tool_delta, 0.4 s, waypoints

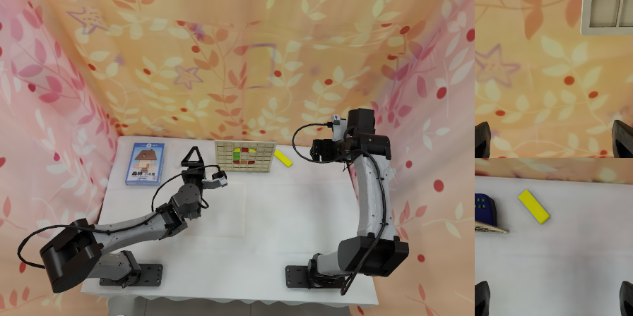R 306 723 434, -11 88 46, 99 11 4, 92. L -112 736 415, 1 4 100, 0 100 -4, 86. Camera 991, 2 87 49, 100 -3 0

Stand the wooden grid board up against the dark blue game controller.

R500500500500500500500 L500502501500500500501
